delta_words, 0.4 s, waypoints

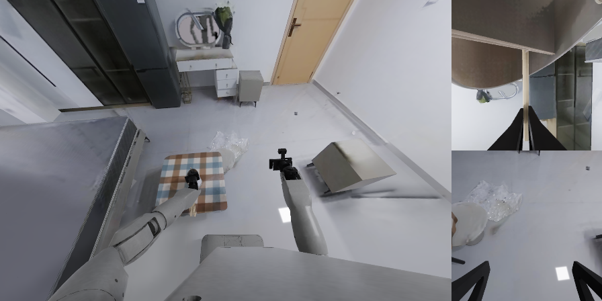R 352 734 434, 8 62 78, 99 -12 0, 89. L -272 935 450, -29 37 88, -95 -1 -31, 5. Base. Camera 1152, 0 82 57, 100 0 0

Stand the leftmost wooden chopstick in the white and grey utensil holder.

R right 0 L right 2 up 3 away 4 tipaway 0 close 5 B500500500
